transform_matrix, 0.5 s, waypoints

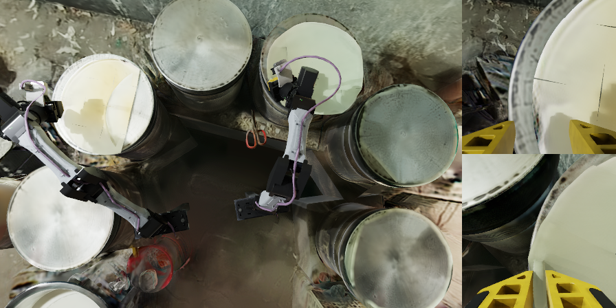R 443 -309 941, 62 30 -72, 32 -94 -12, 9. L 486 474 968, 52 -8 -85, -16 -99 0, 39. Camera 132 -79 2111, 7 -3 -100, -17 -98 2
right matrix: 0.716 0.315 0.623 0.443 0.154 -0.942 0.299 -0.309 0.681 -0.118 -0.723 0.941; gripper: 0.009
left matrix: 0.842 -0.161 0.516 0.486 -0.139 -0.987 -0.081 0.474 0.522 -0.003 -0.853 0.968; gripper: 0.039

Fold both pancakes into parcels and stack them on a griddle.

right matrix: 0.638 0.301 0.709 0.447 0.037 -0.931 0.362 -0.320 0.770 -0.204 -0.605 0.969; gripper: 0.000
left matrix: 0.864 -0.157 0.478 0.491 -0.129 -0.987 -0.091 0.482 0.486 0.017 -0.874 0.912; gripper: 0.040
